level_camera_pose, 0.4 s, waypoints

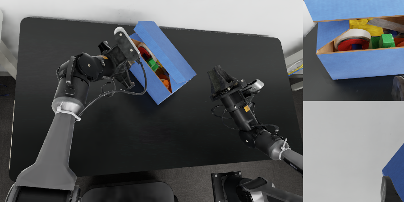R 350 577 259, -50 -1 87, -10 99 -4, 24. L 92 618 274, 60 67 43, 57 1 -82, 0. Camera 850, 24 94 25, 97 -25 0
R588644315450499587490599496024 L523654319560567543557501418000

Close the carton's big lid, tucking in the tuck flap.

R568652300422502562506600504025 L523654319560568543557501418000
